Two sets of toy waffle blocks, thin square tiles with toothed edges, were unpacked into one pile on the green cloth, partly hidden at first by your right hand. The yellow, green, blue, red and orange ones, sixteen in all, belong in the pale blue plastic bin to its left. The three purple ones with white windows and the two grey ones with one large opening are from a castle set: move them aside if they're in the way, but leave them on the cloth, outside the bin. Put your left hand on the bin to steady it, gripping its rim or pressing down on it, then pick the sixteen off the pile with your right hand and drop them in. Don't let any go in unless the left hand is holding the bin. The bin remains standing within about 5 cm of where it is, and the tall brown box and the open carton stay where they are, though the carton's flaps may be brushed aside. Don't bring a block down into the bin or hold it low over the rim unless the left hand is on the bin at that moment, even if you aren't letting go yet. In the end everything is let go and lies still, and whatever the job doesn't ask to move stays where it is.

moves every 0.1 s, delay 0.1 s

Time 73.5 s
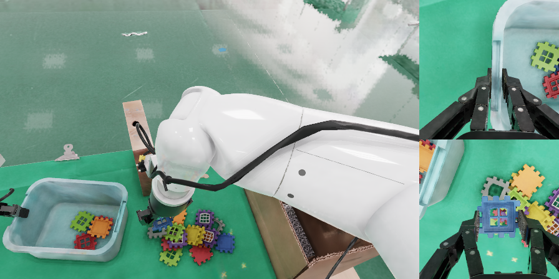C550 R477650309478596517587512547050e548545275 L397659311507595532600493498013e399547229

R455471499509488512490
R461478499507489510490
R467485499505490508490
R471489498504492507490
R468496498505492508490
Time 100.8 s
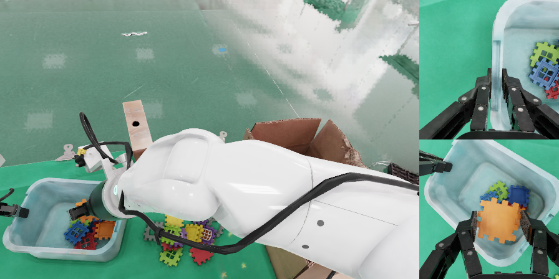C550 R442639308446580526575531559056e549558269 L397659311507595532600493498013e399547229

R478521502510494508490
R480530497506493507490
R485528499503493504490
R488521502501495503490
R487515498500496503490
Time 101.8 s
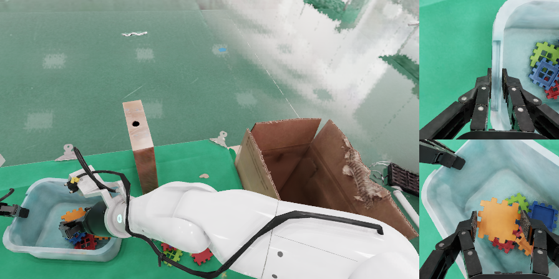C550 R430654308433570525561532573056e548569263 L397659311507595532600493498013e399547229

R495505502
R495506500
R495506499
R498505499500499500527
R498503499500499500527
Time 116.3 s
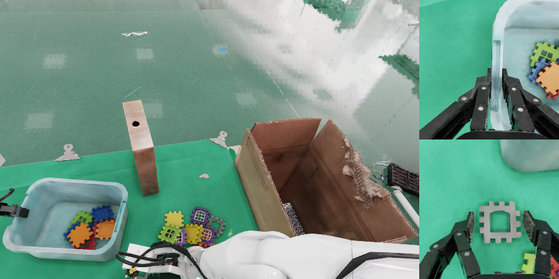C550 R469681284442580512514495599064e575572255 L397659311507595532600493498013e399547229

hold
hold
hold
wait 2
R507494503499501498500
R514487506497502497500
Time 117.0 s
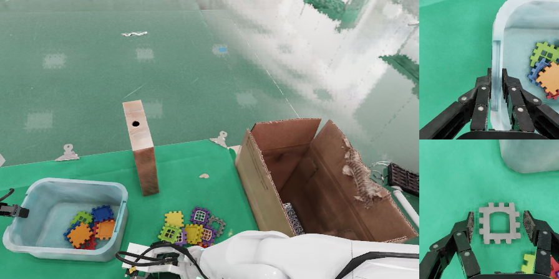C550 R469681283442581512515497599064e575570257 L397659311507595532600493498013e399547229

R522478518494505494500
R527473526491508492500
R524473529491507492500
R521479528491507492500
R514484521492506494500
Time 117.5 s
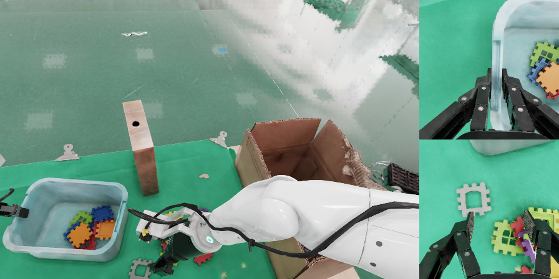C550 R481671294453588506525507597064e574559264 L397659311507595532600493498013e399547229

R510487518494504495500
R512491516495504496500
R510492515496503497500
R508495511496503497500
R505495508496503498500
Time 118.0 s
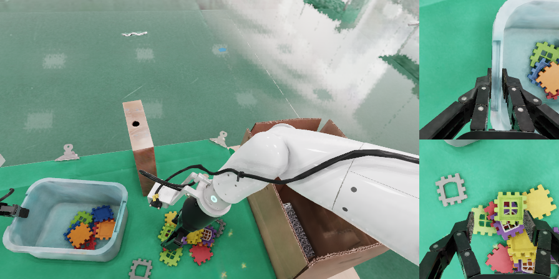C550 R488666304461592501533513594064e566553270 L397659311507595532600493498013e399547229

R501496503
R502498503
R503500503499500499500
R504499504
R501498504
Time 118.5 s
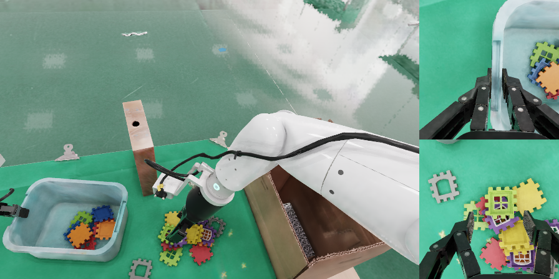C550 R491666307463593499535515592064e563551271 L397659311507595532600493498013e399547229

R503499504499500500500
R504499504
hold
hold
R498500498
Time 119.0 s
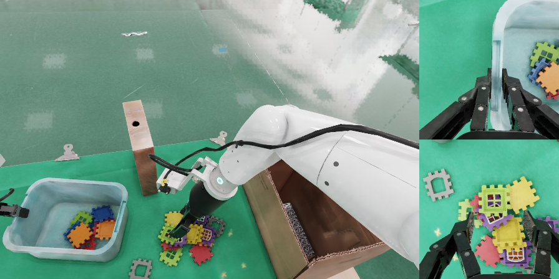C550 R492665309463593499535515592064e561551272 L397659311507595532600493498013e399547229

R498500498
hold
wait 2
R497506499
R494513499
R491522499499500501500
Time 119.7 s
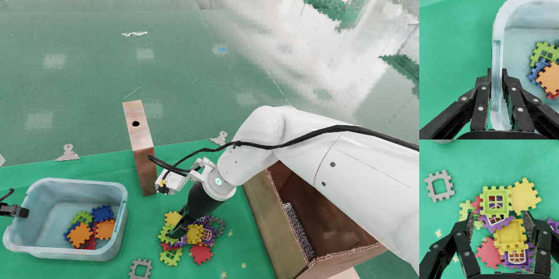C550 R491667309463593498535516592064e558552271 L397659311507595532600493498013e399547229

R488527499499500503500
R488525498
R490521497
R491514499
R493511499
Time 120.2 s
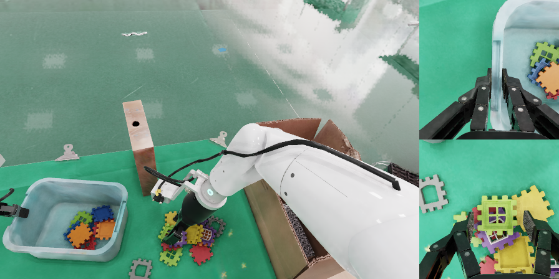C550 R487678308461592497534517592064e549558270 L397659311507595532600493498013e399547229

R496507500
R497505499
R499503500500501500477
R500501501500501500477
R500501501500500500484
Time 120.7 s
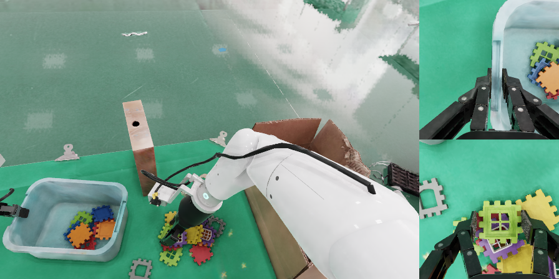C550 R485680308461592497535518592054e544559269 L397659311507595532600493498013e399547229

R500501501500500500492
R501500500500500500492
R501500500500500500492
R505496501
R506491501
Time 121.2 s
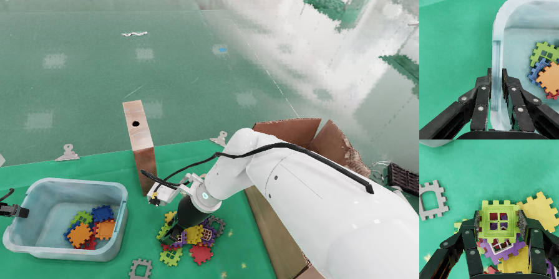C550 R485680307460592497535518592050e546558269 L397659311507595532600493498013e399547229

R507480503
R507471504
R503464504
R500462504
R497468504
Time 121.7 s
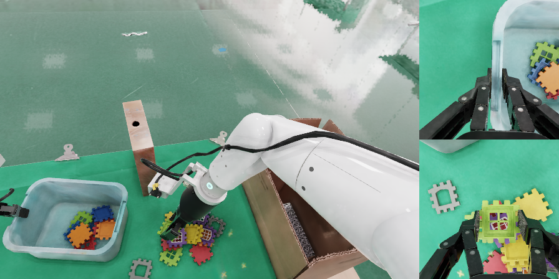C550 R486665308460592497535519592050e556553272 L397659311507595532600493498013e399547229

R495476503
R498488501
R500495502
R502499501
hold
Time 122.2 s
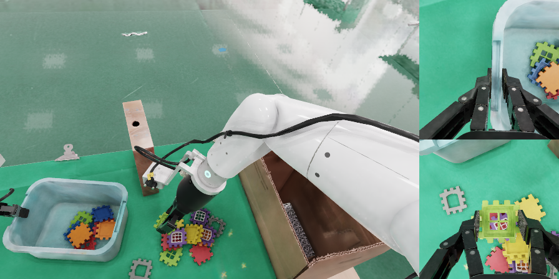C550 R484660308460592497535518592050e558548273 L397659311507595532600493498013e399547229

hold
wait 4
R491492500501500501476
R482483500503500502490
R469470502506499504490
R462464503508498505490
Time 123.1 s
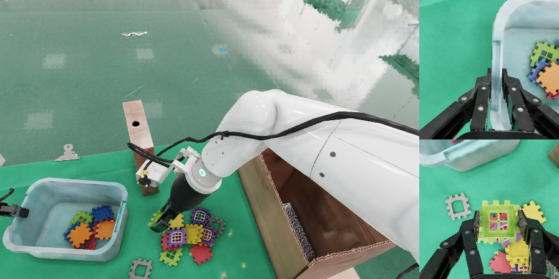C550 R478653308458591500535516592050e558546274 L397659311507595532600493498013e399547229

R455462502509498507490
R453464501510498507490
R458477500509498506490
R461488500508498505490
R464495498506498504490
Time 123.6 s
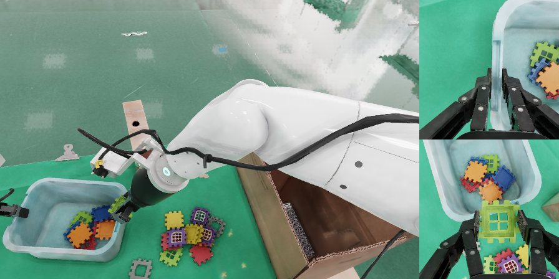C550 R457638309449585513533505594050e558544274 L397659311507595532600493498013e399547229

R466508497506498504490
R468519498506498505490
R471525496505498504490
R475528499504499504490
R479528499504499504490
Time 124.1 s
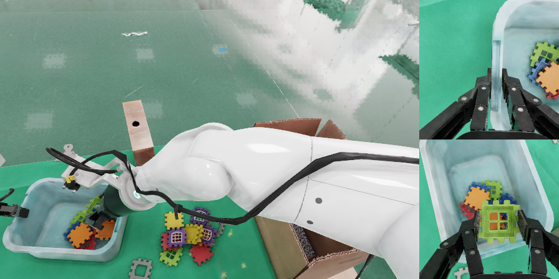C550 R442646310442579521530497595050e552552272 L397659311507595532600493498013e399547229

R486527498503499503490
R488521498502499502490
R490514499
R491511498
R492510498500500502490
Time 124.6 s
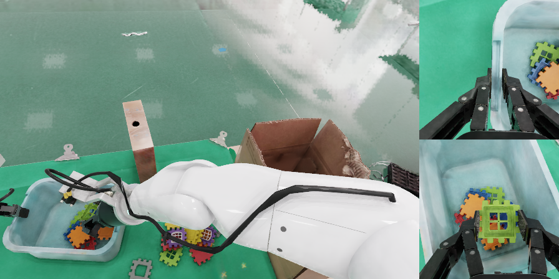C550 R437656311440577523530494595050e548560268 L397659311507595532600493498013e399547229

R494510497e497510494
R496509497
R494506498
R493506498500500501490
R494506498
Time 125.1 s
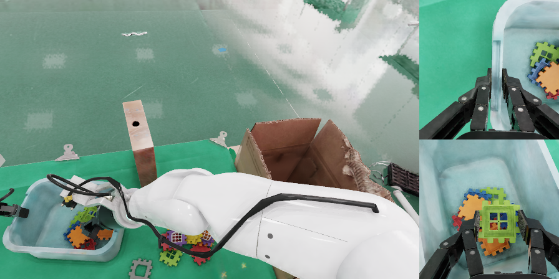C550 R436660311439576524530494595050e546563267 L397659311507595532600493498013e399547229

R496504498500499501516
R496503497500499501516
R497502497500500500513
R498501497
R498500497
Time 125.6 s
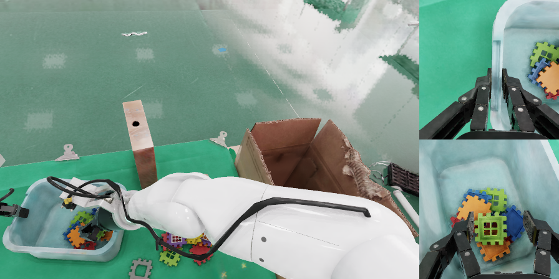C550 R435661311439576524530494595064e545564266 L397659311507595532600493498013e399547229

R498500498
R498500498
R498500498
hold
hold
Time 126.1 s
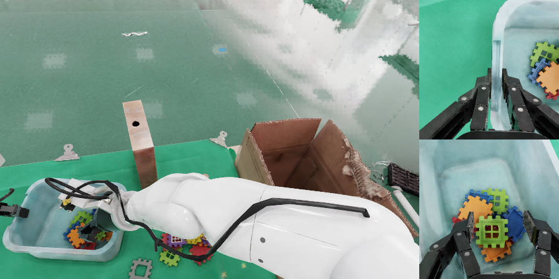C550 R435661311439576524529494595064e546563267 L397659311507595532600493498013e399547229

hold
R507492497498503500507
R514483494497506499507
R526472497498510497500
R532466497497514496500
R532469498494512494500
R529473499491509492500
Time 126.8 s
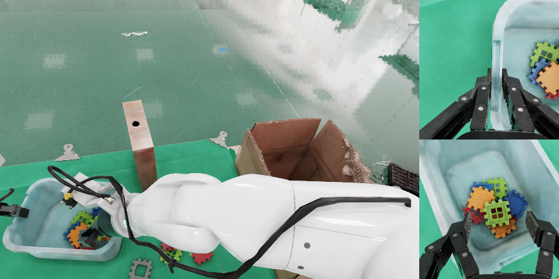C550 R445650306448581526547502588070e551558269 L397659311507595532600493498013e399547229

R528475499490511492500
R526475496490513492500
R529481496492514492500
R531484499493514492500
R533497502495514493500
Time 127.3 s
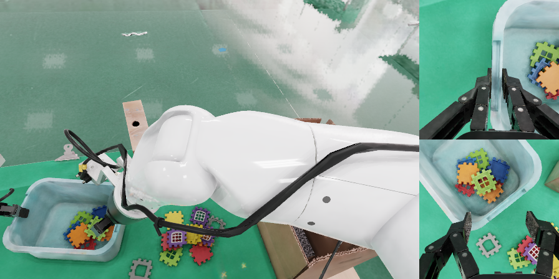C550 R461640305466592521568508573070e548546274 L397659311507595532600493498013e399547229

R533505506496516495500
R522507504498510497500
R520513507500510498500
R524521510500514498500
R522520507500511497500
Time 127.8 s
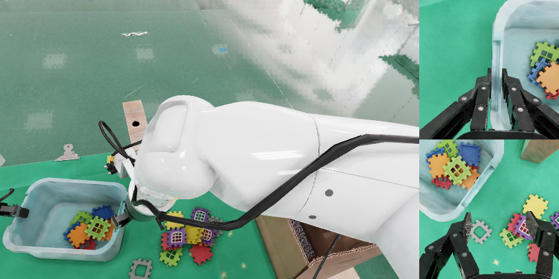C550 R473645308476594525584507554070e548545274 L397659311507595532600493498013e399547229

R520520508501510499500
R520524510502512500500e508511496
R522526509501511499500e508512496
R519523509500509499500
R517521509499509500500
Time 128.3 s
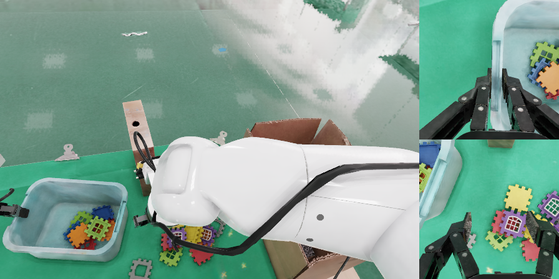C550 R483657313483594530593505538070e550551272 L397659311507595532600493498013e399547229

R516519508499507500500
R512515507499506499500
R510512506500505499500
R503506503
R504506501
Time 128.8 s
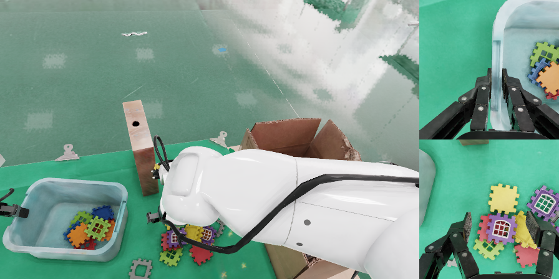C550 R488664316487594530596504529070e551555271 L397659311507595532600493498013e399547229

R505506503
R507507503499501500500
R507506504
R505506503
R505506502
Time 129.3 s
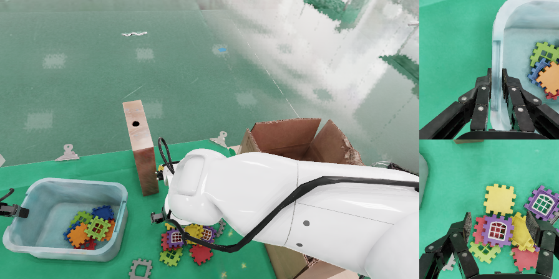C550 R490666317487594530596504528070e552556270 L397659311507595532600493498013e399547229

R505505502
R504502502
R502501501
hold
hold
